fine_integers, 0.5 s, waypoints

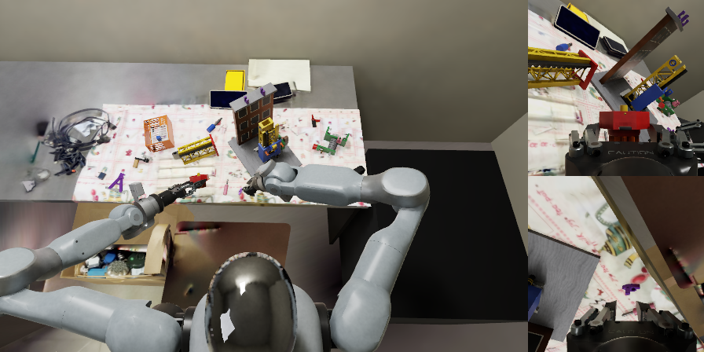R 500 43 66, 29 41 -87, -82 58 0, 28. L 502 207 122, 61 -68 -40, -31 -67 67, 65. Camera -1 -19 1221, 43 -1 -90, -2 -100 0
49952,4268,6600,-12229,23590,3213,2840,50198,20721,12224,21079,-191,9347,6498

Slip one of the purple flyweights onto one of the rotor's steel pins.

50972,6220,2466,-12279,23539,3539,2966,50211,20715,12247,21081,-197,9345,2348
